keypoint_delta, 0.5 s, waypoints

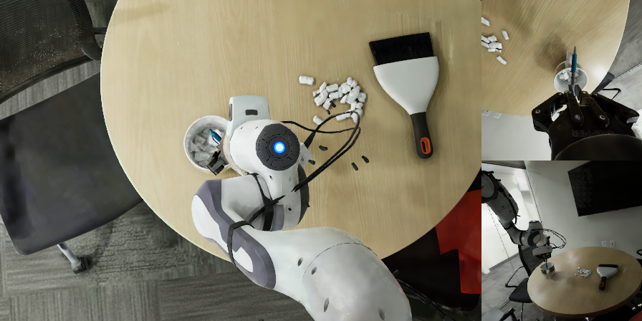R -45 1244 233, -26 95 18, -68 -5 -73, 14. Camera 1402, -1 99 16, 100 1 0

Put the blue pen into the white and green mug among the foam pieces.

R457492529430466518456469532
